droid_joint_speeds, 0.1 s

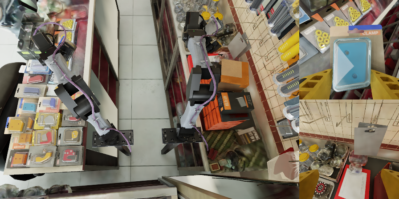R joints -3 105 89 -32 57 46, 441 -345 251, 31 -86 -41, -95 -32 -4, 93. L joints 34 101 83 -35 19 -23, 411 397 188, 66 5 -75, 60 -64 48, 53. Camera -156 24 994, 35 -4 -94, -5 -100 3

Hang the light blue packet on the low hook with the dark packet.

[0.06, -0.21, -0.16, 0.21, -0.91, -0.28, 0.00, -0.46, -0.16, -0.16, 0.17, 0.42, -0.16, 0.55]
